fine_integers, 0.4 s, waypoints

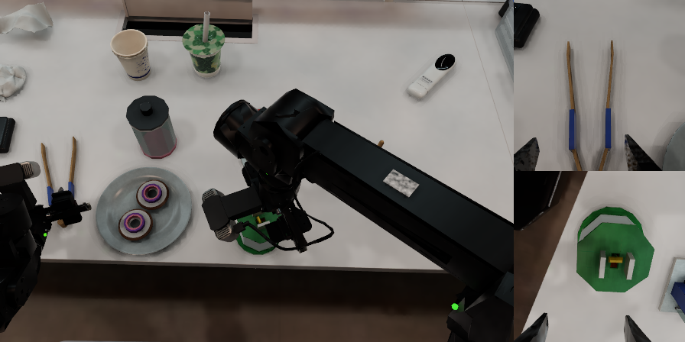R 248 -41 145, 1 1 -100, 93 38 1, 49. L 297 359 80, 80 23 -56, 28 -96 0, 57. Camera 8 -6 737, 47 -1 -88, 1 -100 2
24763,-4061,14548,17521,26072,208,4924,29746,35931,8026,-26386,-3722,-14065,5687

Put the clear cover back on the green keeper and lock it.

24730,-4156,14569,17538,26029,185,5008,29836,35843,8110,-26402,-3684,-14151,5660
